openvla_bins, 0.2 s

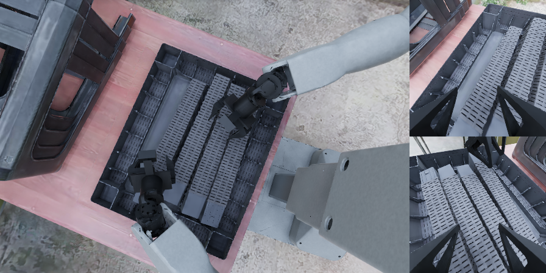R 47 -27 851, -59 52 62, -66 -75 0, 77. L -151 70 835, -11 -59 80, 99 -9 8, 77. Camera 967, -1 -11 -99

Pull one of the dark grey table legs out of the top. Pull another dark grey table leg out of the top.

135 146 126 129 128 107 221 137 116 130 126 133 147 222
